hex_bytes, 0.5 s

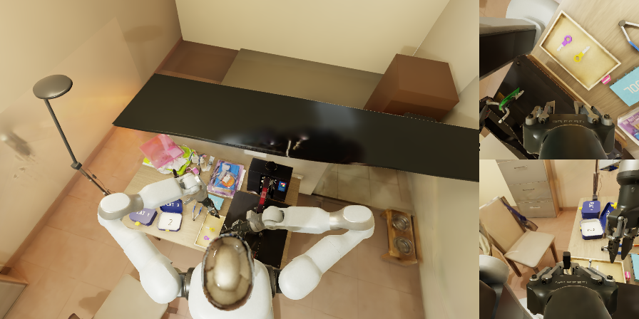R -66 1204 357, -78 62 -5, 7 16 98, 13. L -111 1275 486, 40 90 -19, -33 34 88, 39. Camera 1455, 1 83 56, 100 -1 0

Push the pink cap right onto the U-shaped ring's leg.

800800800800800800FEE83D9E89075FE8894489BA
